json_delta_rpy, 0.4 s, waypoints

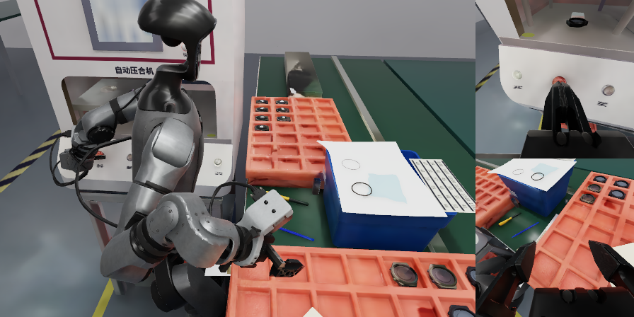R 168 -284 182, 76 31 -58, 34 -94 -5, 80. L -288 338 35, 5 91 -41, 100 -5 2, 0. Camera 33 -637 606, 14 82 -55, 99 -16 0

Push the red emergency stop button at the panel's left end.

{"left": {"position": {"x": 1.0, "y": 5.9, "z": -14.0}, "rotation": {"roll": -4.8, "pitch": 0.0, "yaw": -0.8}}}
